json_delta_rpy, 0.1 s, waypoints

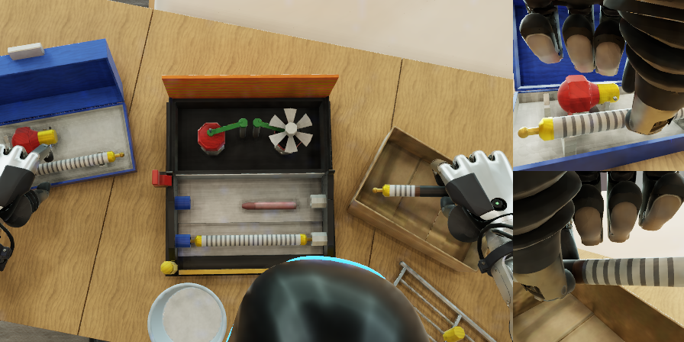R 286 -204 129, 5 13 -99, -94 -34 -9, 13, tips -9 -92 134, -11 -117 135, 0 -89 87, 13 -92 84, 29 -94 79. L 228 290 72, 26 -23 -94, 96 10 25, 25, tips -7 86 142, -9 123 145, 3 86 87, 16 91 87, 32 92 84. Camera 149 27 879, 16 0 -99, 18 -98 3

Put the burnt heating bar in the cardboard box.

{"right": {"position": {"x": -0.9, "y": -1.9, "z": -31.9}, "rotation": {"roll": -0.2, "pitch": 0.0, "yaw": 0.1}, "grip": 0.00, "thumb": {"thumb_x": -0.1, "thumb_y": 0.4, "thumb_z": 0.2}, "index": {"index_x": 0.0, "index_y": -0.1, "index_z": 0.0}, "middle": {"middle_x": 0.0, "middle_y": 0.0, "middle_z": -0.1}}, "left": {"position": {"x": 3.3, "y": 13.2, "z": 2.9}, "rotation": {"roll": 2.3, "pitch": -0.3, "yaw": 1.8}, "grip": 0.33, "thumb": {"thumb_x": 0.2, "thumb_y": 0.6, "thumb_z": -0.2}, "index": {"index_x": 0.2, "index_y": -0.8, "index_z": -0.2}}}
